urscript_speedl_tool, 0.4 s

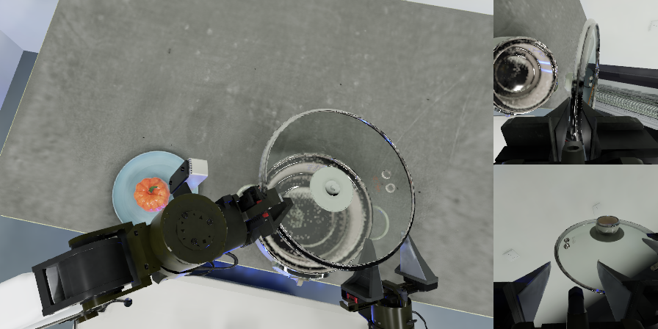R 209 526 7, -7 -27 96, -92 -37 -17, 67. L 48 468 54, 77 55 34, 50 -84 22, 10. Camera 813, 0 97 23, 100 0 0

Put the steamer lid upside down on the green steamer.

speedl(in_tool([-0.051, -0.128, 0.006, 0.38, -0.16, -0.10]), a=5) # right
rq_move(63) # right
speedl(in_tool([0.001, -0.004, 0.002, -0.17, 0.01, 0.00]), a=5) # left
rq_move(255) # left
